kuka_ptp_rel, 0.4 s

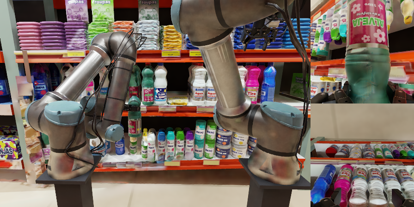R joints 45 -127 111 -95 -71 -41, 369 -413 319, 48 -2 -88, 1 100 -2, 87. L joints 56 -40 151 -276 -94 0, 452 186 5, 76 -59 -25, 61 79 -3, 65. Camera -582 26 279, 97 4 -23, 4 -100 0

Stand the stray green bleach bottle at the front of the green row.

R: GRIP(87.6)
L: PTP_REL {A1 0.21, A2 0.26, A3 -0.07, A4 -0.09, A5 -0.15, A6 -0.02}
L: GRIP(26.0)
